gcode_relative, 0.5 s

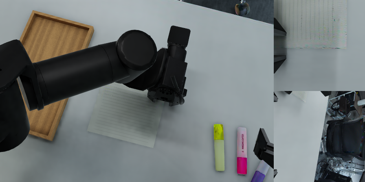R 353 -213 212, 79 16 -59, 19 -98 -2, 107. L 423 28 16, 0 0 -100, -3 -100 0, 37. Camera 171 44 834, 30 7 -95, 21 -98 0

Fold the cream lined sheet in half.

T2 G91 G1 X1.8 Y0.1 Z-2.0 A0.0 B0.0 C0.0 S36.4
